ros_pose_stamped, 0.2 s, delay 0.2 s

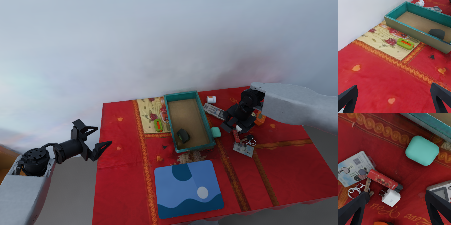R 490 -281 105, -5 3 -100, 86 52 -3, 73. L 478 278 188, 55 -67 -50, -77 -63 1, 89. Base. Head -8 56. Camera 171 53 775, 54 -7 -84, -13 -99 -1
right_pose: {position: {x: 0.4898, y: -0.2810, z: 0.1050}, orientation: {x: -0.492, y: -0.870, z: 0.000, w: 0.027}}
right_gripper: {position: 0.0734}
left_pose: {position: {x: 0.4777, y: 0.2785, z: 0.1876}, orientation: {x: 0.784, y: -0.368, z: 0.451, w: 0.218}}
left_gripper: {position: 0.0895}
base: {forward: 0.0000, left: 0.0000, turn_left: 0.000}
head: {pan: -0.143, tilt: 0.977}

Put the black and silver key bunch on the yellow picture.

right_pose: {position: {x: 0.4637, y: -0.3517, z: 0.1021}, orientation: {x: -0.583, y: -0.813, z: -0.002, w: 0.008}}
right_gripper: {position: 0.0742}
left_pose: {position: {x: 0.4778, y: 0.2783, z: 0.1876}, orientation: {x: 0.783, y: -0.368, z: 0.451, w: 0.218}}
left_gripper: {position: 0.0894}
base: {forward: 0.0001, left: 0.0000, turn_left: 0.002}
